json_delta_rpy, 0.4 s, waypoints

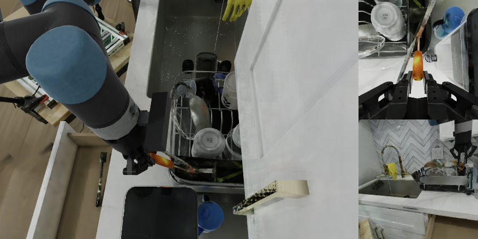R 710 -166 475, 19 10 -98, 60 -80 3, 18. Camera 866 -243 951, -30 34 -89, 75 66 -1

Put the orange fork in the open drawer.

{"arm": {"position": {"x": -86.8, "y": -58.7, "z": 103.8}, "rotation": {"roll": 0.0, "pitch": 0.0, "yaw": 0.1}, "grip": 0.00}}
